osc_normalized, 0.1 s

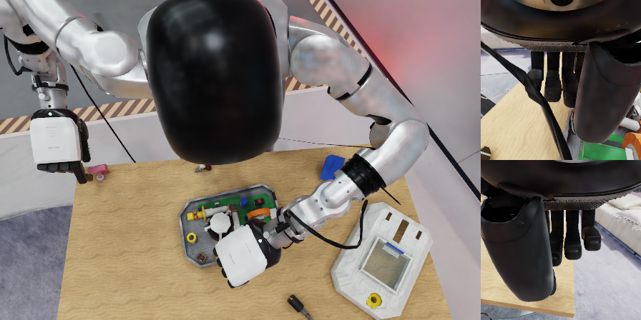R -14 -338 242, 0 0 -100, 100 9 0, 33, tips 5 90 209, -10 171 199, -14 78 131, -32 80 122, -51 87 115. L 224 10 227, -40 6 -91, -22 96 16, 15, tips -58 -102 196, -69 -160 185, -50 -79 119, -66 -79 108, -83 -84 96. Camera 295 -6 895, -39 5 -92, 13 99 0

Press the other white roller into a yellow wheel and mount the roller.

[0.000, 0.000, 0.000, 0.000, 0.000, 0.000, 0.24, 0.000, 0.000, 0.000, 0.000, 0.000, 0.000, 0.000, 0.000, 0.000, 0.000, 0.000, 0.000, 0.000, 0.000, 0.000, 0.003, 0.000, 0.000, 0.000, 0.000, 0.000, 1.00, 0.000, 0.000, 0.000, 0.000, 0.000, 0.000, 0.000, 0.000, 0.000, 0.000, 0.000, 0.000, 0.000, 0.000, 0.000]
